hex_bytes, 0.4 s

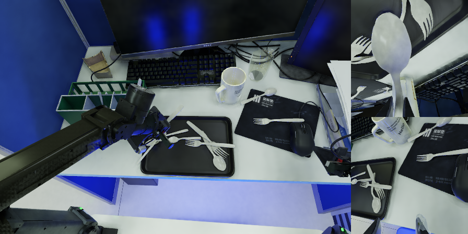R 295 520 190, -40 59 70, 87 48 10, 30. L -82 597 323, 38 82 43, -59 -14 79, 10. Camera 723, -8 87 49, 100 9 0

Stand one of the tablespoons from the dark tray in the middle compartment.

800800800800800800A8E9349B360762E7F0822FFF
